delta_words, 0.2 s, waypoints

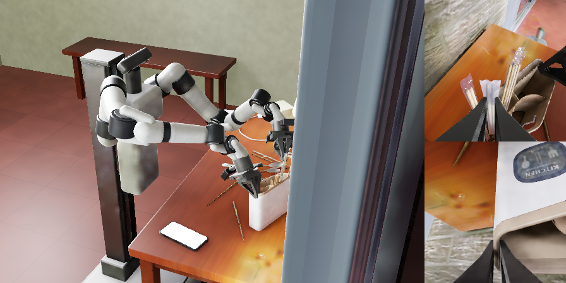R 143 987 1421, 38 85 -37, 69 0 72, 6. L 243 915 1529, 3 52 -86, -99 -8 -9, 7. Base. Camera 1133, 0 49 87, 100 0 0

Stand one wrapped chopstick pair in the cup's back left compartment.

R tipaway 0 close 5 L right 2 down 16 away 2 ccw 1 close 5
